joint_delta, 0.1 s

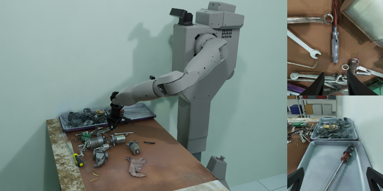R joints 59 13 -8 139 3 -1 16, 280 -242 162, 98 2 -21, 2 -100 0, 89. L joints 76 36 -105 -90 -85 -54 17, 592 53 66, 13 -15 -98, 75 66 0, 32. Camera 976 1631 868, -33 -88 -34, -94 35 0

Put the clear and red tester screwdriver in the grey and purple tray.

L490499496507492504493501
